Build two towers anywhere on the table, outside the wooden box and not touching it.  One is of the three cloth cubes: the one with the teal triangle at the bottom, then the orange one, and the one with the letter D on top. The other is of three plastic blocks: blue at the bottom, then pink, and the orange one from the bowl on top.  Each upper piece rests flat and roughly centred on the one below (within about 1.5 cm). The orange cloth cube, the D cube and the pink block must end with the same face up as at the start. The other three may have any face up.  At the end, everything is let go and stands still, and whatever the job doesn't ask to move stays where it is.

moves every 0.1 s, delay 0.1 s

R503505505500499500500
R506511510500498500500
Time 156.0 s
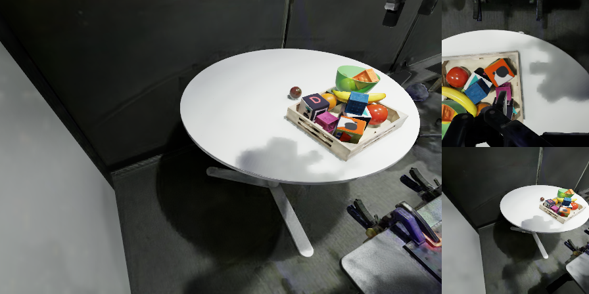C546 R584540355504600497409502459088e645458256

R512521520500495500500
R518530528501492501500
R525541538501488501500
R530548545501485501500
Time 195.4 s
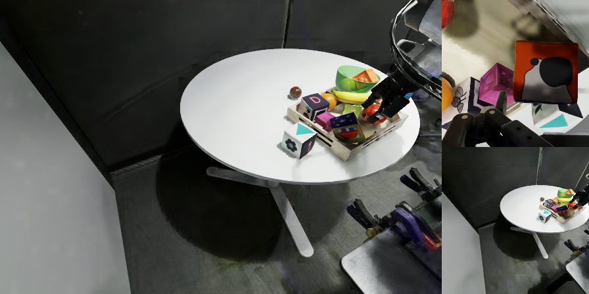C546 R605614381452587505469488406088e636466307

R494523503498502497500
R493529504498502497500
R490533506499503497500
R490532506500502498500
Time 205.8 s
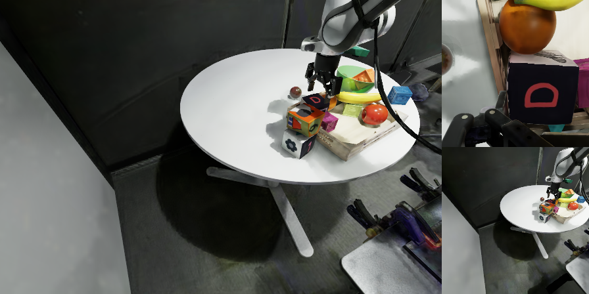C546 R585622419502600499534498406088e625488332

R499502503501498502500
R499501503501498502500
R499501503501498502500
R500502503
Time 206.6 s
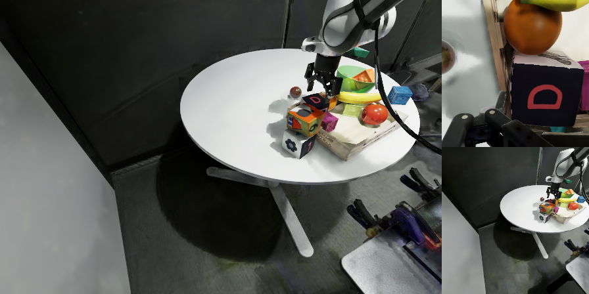C546 R585622420500600500536500407088e626488332

hold
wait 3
R497503500
R493506500
R495511500
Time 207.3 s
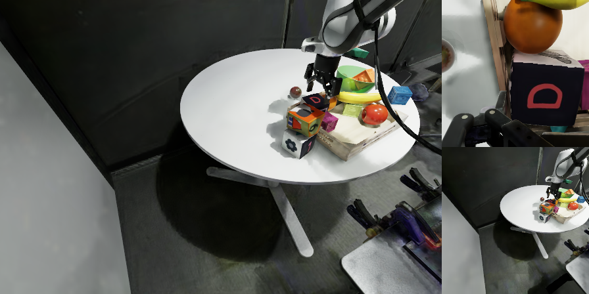C546 R584622419500600500536500407088e626489332

R497515501
R499517502
R499518502
R500515503
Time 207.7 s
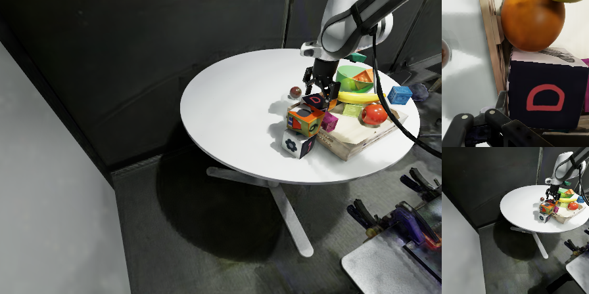C546 R583626419499600499537500407088e626490333

R500513504
R501508505
R501505506
R501502507
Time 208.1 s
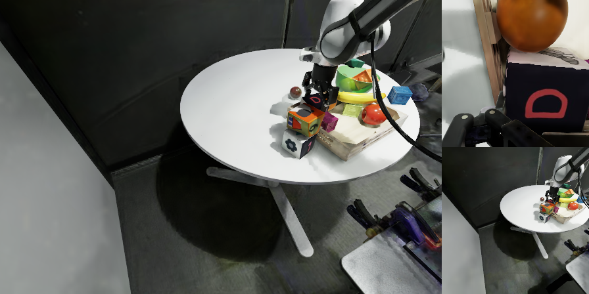C546 R583629418498600499537499407088e625492335

R501501507
R501501507
R501501507
R501501506
R500502505
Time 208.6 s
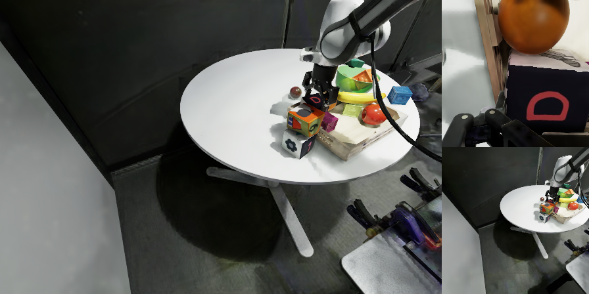C546 R584630419499600499537500407088e625492335

R499502502
hold
hold
hold
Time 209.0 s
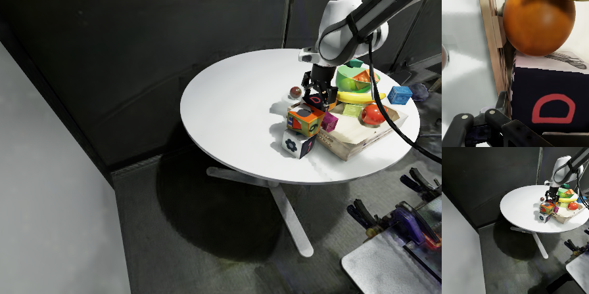C546 R583630420500600500537500407088e625493335

hold
R501499499
hold
hold
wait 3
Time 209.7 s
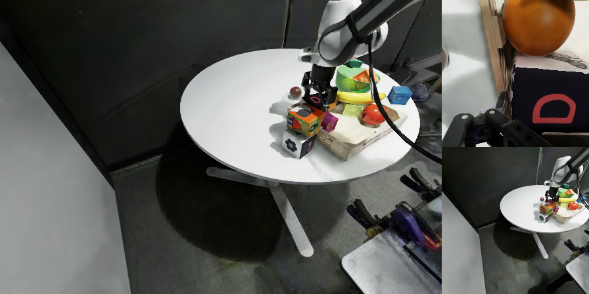C546 R583630420500600500536500407088e624493335

hold
hold
R500498500500500500460
R500498500500500500460
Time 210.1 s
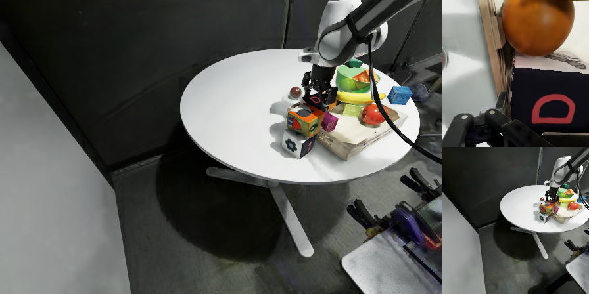C546 R583630420500600500536500407087e624493335

R500498499500500500460
R500498499500500500460
R500499499500500500460
R500499499500500500460
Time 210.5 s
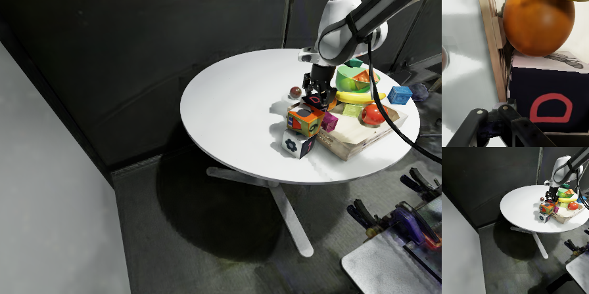C546 R583630420500600500536500407070e624493335

R502490493498500499460
R505482487496500498490
R504467488496500498490
R502454491
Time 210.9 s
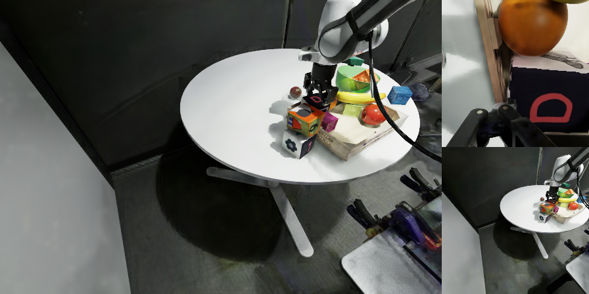C546 R584628419502600497536497407070e625492334

R500438493499506501490
R499427493500511501490
R495423487501523502490
R491424481502532502490
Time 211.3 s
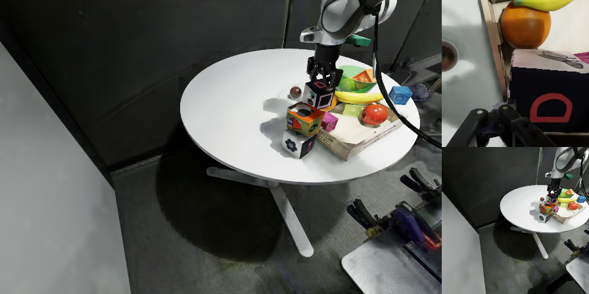C546 R584611419504600497530496405070e625484328

R484434471502539503490
R479444463503542503490
R477457454502543503490
R478465447501543502490
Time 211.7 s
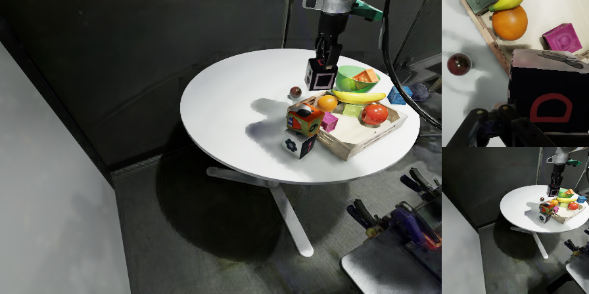C546 R579590414502600500492500400070e626474317

R478474441500544502490
R478479438500544502490
R477489435500543502490
R476495433500542502490
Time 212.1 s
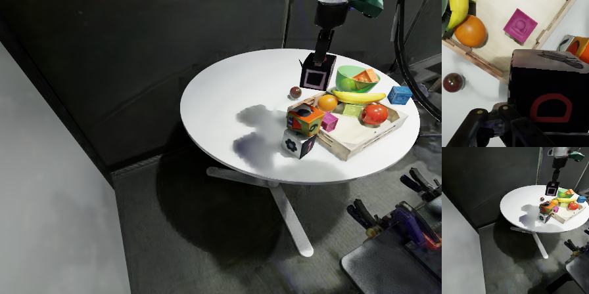C546 R570582400502600500450501413070e625468306

R480507441500536502490
R483516451500529503490
R490523469501520504490
R496526483501513504490
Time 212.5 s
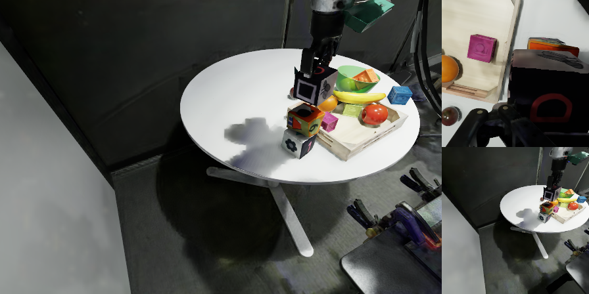C546 R562583383504600499424502435070e624464298

R499524493501507504490
R499521497500504504490
R498515500500502503490
R497510501500502503490
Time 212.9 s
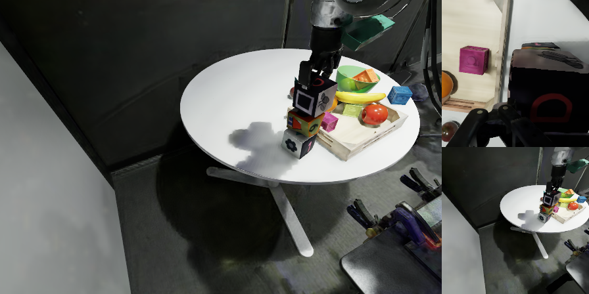C546 R563589380503600499419502441070e624464297

R496507502501501503490
R496505503501501503490
R497505502501501503490
R497505502501501503490
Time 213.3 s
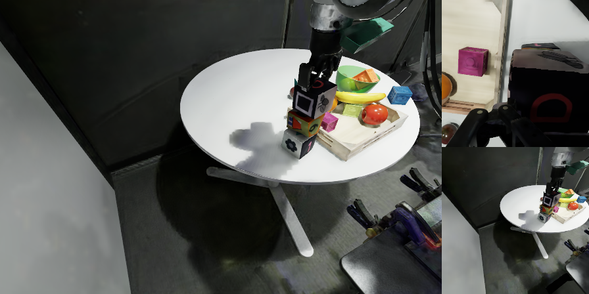C546 R562590380503600499419502441070e623464298

R498505501
R498503500
hold
hold
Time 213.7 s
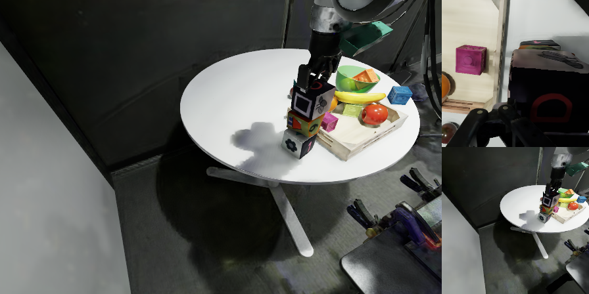C546 R562591380501600500418501442070e623465298

hold
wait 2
R500502500
R500505500
R500505500500499500518
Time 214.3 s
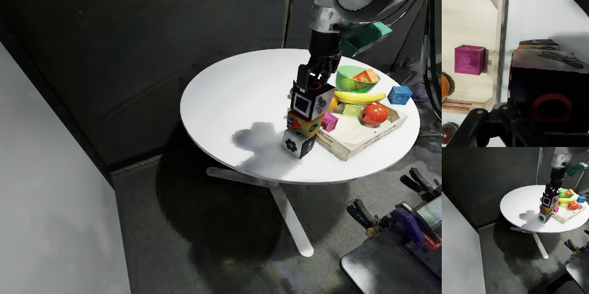C546 R562591380500600500418500443070e623465299

R501505500500499500518
R500503500500499500518
R500502501500499500512
R503492497498499499500
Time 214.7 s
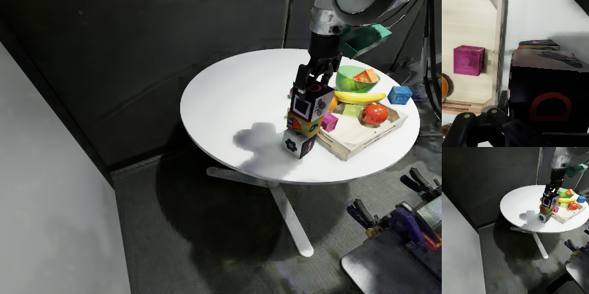C546 R562592380500600500418500443087e623465299

R506483493497499498500
R505465495497498498500
R503448498499496499500
R506430506500487500500
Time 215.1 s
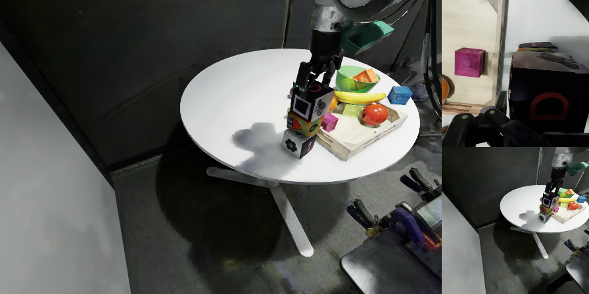C546 R562589379501600499418500442088e624464297

R511419512501479501500
R531438524500469500500
R549462534499463500500
R557504537498459499500
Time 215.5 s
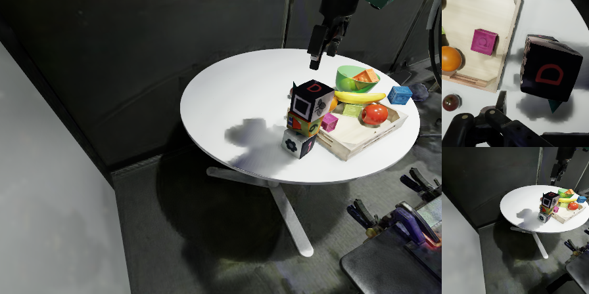C546 R566569384499600502433501426088e628461291

R555535536498456498500
R544558529498455498492
R533571525499453499492
R525579521499453499494
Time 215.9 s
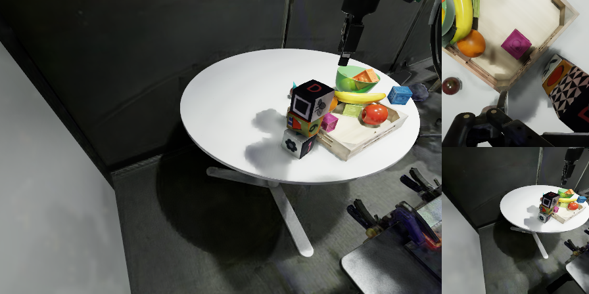C546 R583577394499600501470500405083e630462296

R521582519500453499500
R517582516500455499500
R514583514500457499500
R509573511500464499500
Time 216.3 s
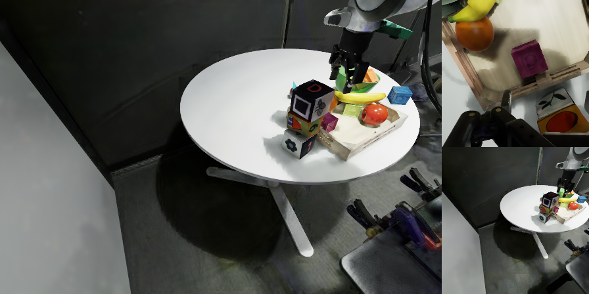C546 R590601399499600499515500401080e628469309

R504564509501470499500
R500548508501478499500
R497536508501483500500
R496525508501489500500
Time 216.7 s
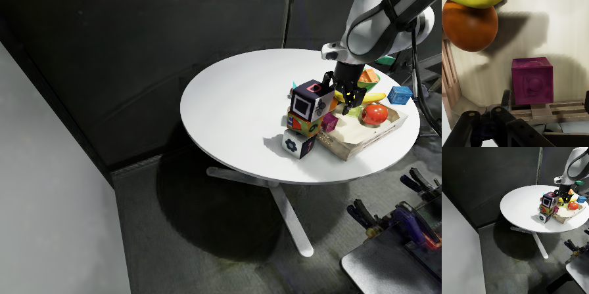C546 R593621399500600499541499409080e626476320

R496519509501493500500
R497511509500495500500
R497506508500496500500
R497502508501497500500
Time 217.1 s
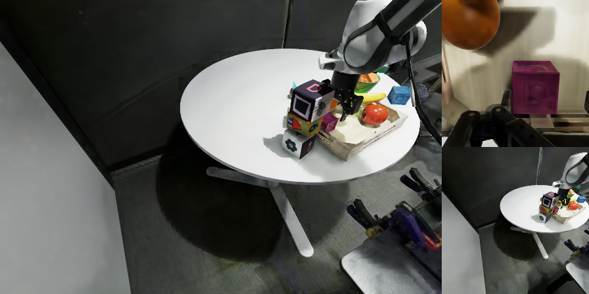C546 R592627399500600499546499411080e626479324

R497501508
R497500507
R497501506
R498501505
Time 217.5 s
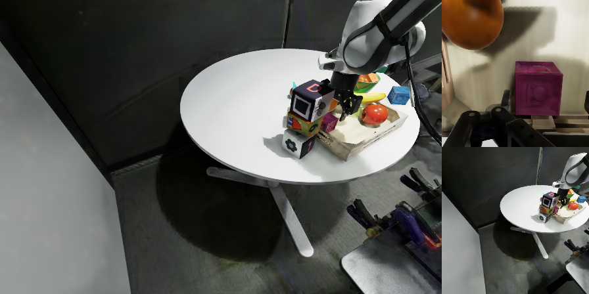C546 R592627400500600500548500412080e626480324

R499501504
R499501502
hold
hold
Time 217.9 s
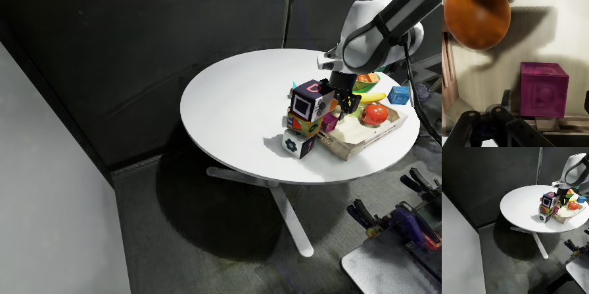C546 R592627401500600500549501413080e626481325

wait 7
R499503500
R497506501499501499500
R497511501
R498516501
R498519501
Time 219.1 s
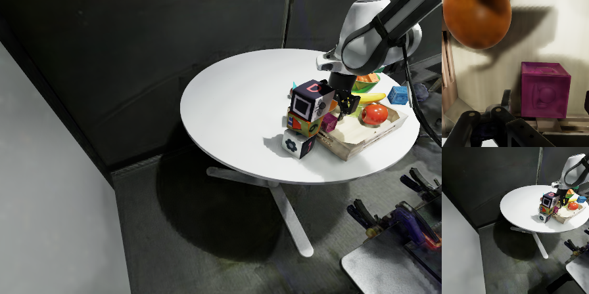C546 R591629401500600500549500413080e626482326

R498520502
R498518503
R498516504
R498511505
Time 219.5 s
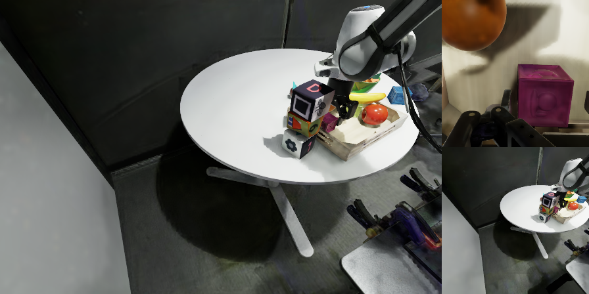C546 R591633400500600498549498413080e625484328

R498507505
R499504505502501500460
R499502505502501500460
R499501505502501500460
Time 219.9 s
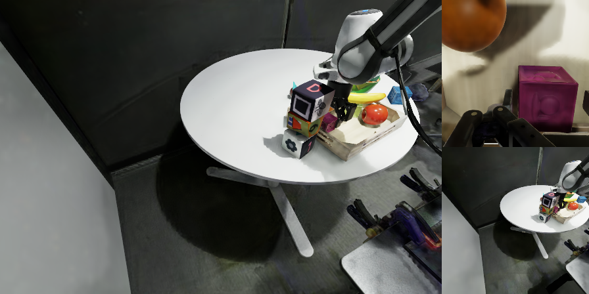C546 R591635401500600498549498413072e625485329

R499502504502501500460
R500502502501501500460
R500502501501500500460
R502493496499500499460
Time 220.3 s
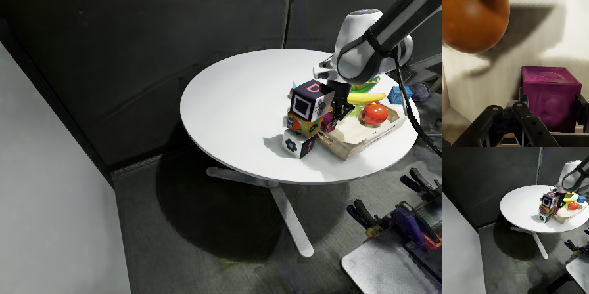C546 R591635401500600499548499412048e625485329

R504485492497500499460
R504468491497501499490
R504451491497501499490
R509431495498510499490
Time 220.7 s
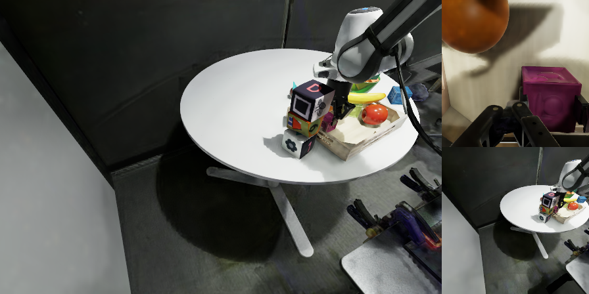C546 R591633402501600499548498412048e625484328

R515417496498519500490
R529415502499529501490
R542418506499535501490
R554429511500540502490
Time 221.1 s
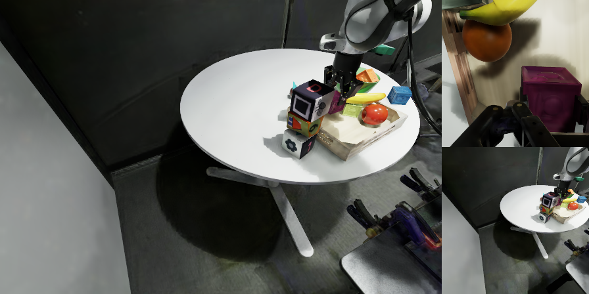C546 R595612406502600500531499405048e628475319

R560439515500542502490
R561451516499544503490
R560459516498545503490
R558466516497545503490
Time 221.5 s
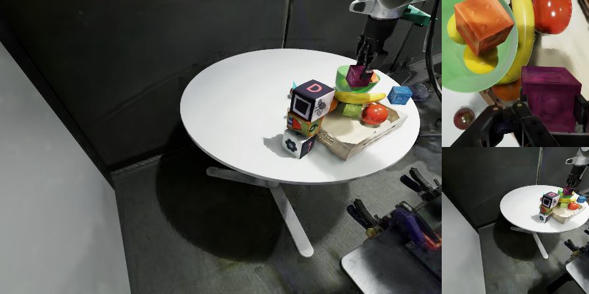C546 R615595414502600502488503401048e633469312

R557471517497545503490
R556477518497545503490
R556482520498545504490
R557490522498544504490
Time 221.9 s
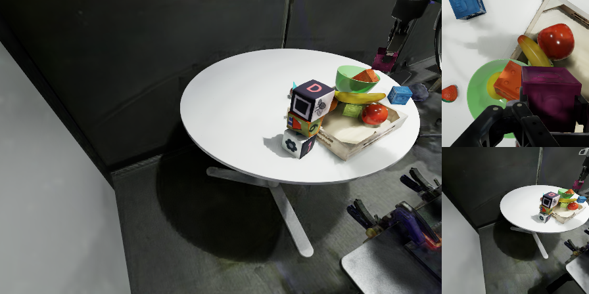C546 R635586420503600502444503417048e637469312

R558497525497544504490
R559507526497545504490
R559515529497545504490
R556530529498544504490
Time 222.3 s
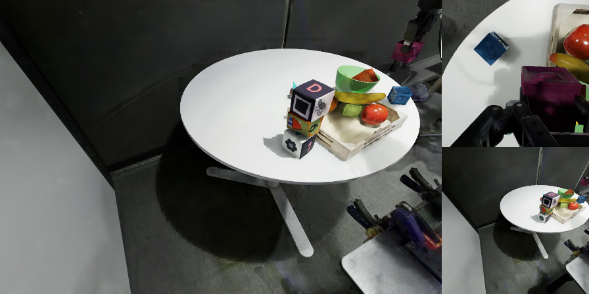C546 R655585427503600502413504451048e641472317

R554542529498544504490
R543557525498541504490
R534567523499539504490
R520565518500531503490
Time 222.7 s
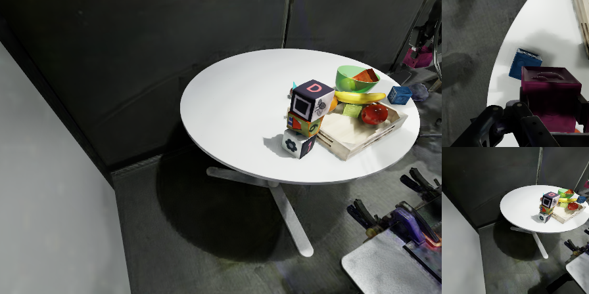C546 R673597434503600500400503494048e644481327

R510560514500525503490
R502546510500517503490
R499534508500511504490
R498523506501506504490
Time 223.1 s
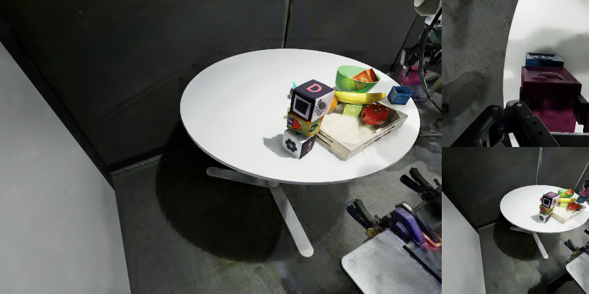C546 R677615436503600499402503518048e645492336

R498517505501504504490
R498509503501503504490
R497505502501502504490
R497501502501502504490
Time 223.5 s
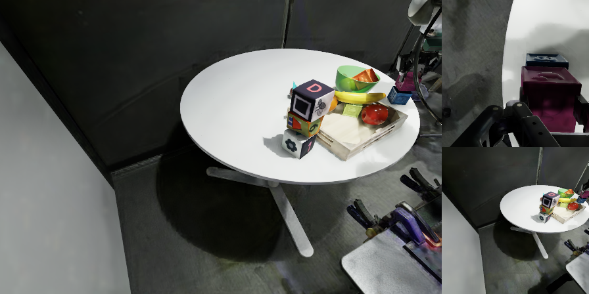C546 R678621437503600499402503521048e645496339

R497500502500501504490
R497500501500501504490
R497500500500501504490
R497500499500501504490
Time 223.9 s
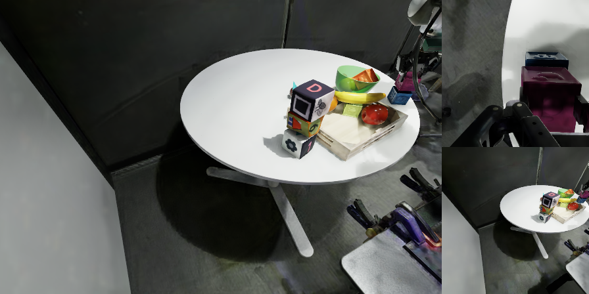C546 R678621438502600500402502522048e645496339

R497500499
R497500499
R498500499
R498499498
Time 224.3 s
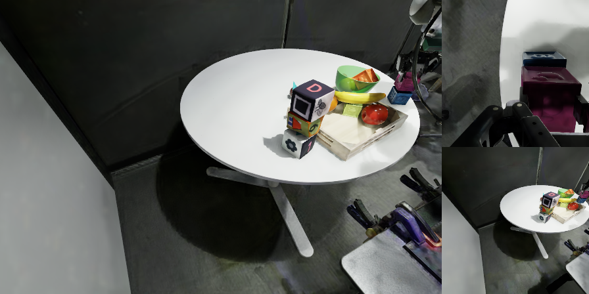C546 R677621438500600500403500524048e646496339

hold
hold
hold
hold
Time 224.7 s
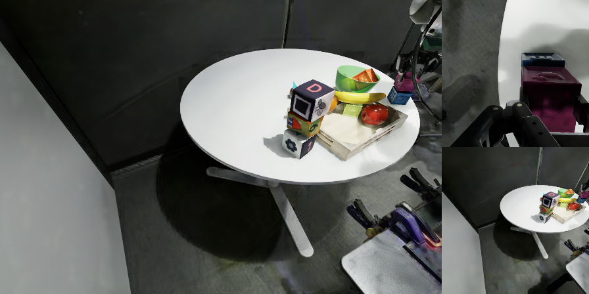C546 R677621438499600500403499522048e646496339

hold
R499500496
R498500493
R499502494
R499504495
R499504495500500499540
R499504495500500499540
R499503495500500499540
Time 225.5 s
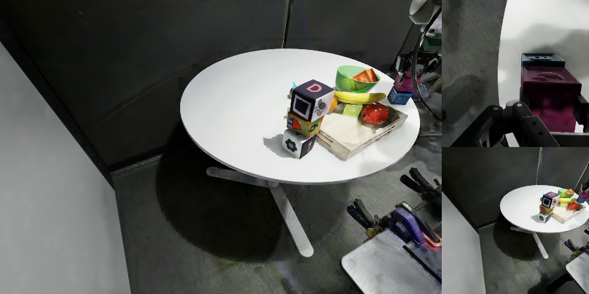C546 R677621438499600500402499522052e646496339

R499503495500500499532
R498494491498500500522
R498486487497500500513
R494470490498496501500
